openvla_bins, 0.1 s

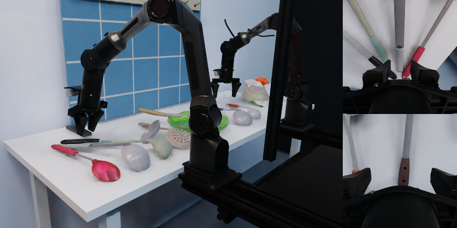R 255 -92 1336, -4 97 25, -91 7 -41, 100. L -263 46 860, -23 91 34, -47 21 -86, 40. Camera 358, 1 -96 -27

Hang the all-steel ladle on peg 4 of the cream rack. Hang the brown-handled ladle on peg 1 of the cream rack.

127 129 129 126 130 128 255 127 128 128 128 128 128 101
